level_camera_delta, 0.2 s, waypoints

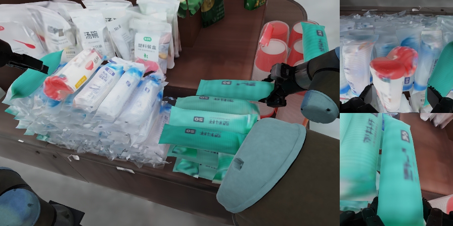R 224 648 585, -44 77 47, 26 -40 88, 67. L -506 428 591, 15 87 47, -95 -2 33, 88. Camera 965, -13 77 63, 99 17 0

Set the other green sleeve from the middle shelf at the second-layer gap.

R500464503500501500460 L500500500500500500501
